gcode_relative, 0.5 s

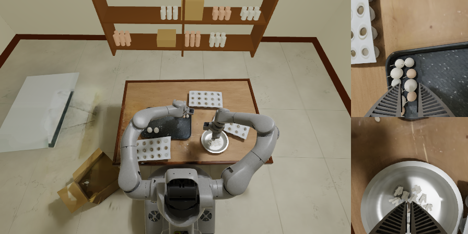R 437 -259 55, -1 0 -100, 97 -25 -1, 6. L 645 -28 85, 37 -7 -93, -91 16 -38, 30. Camera -145 17 1382, 51 1 -86, -1 -100 -1

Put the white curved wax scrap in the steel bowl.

T1 G91 G1 X0.0 Y0.0 Z0.0 A0.0 B0.0 C0.0 S4.4
T2 G91 G1 X3.9 Y-8.2 Z-7.9 A0.0 B-0.2 C-0.5 S31.8
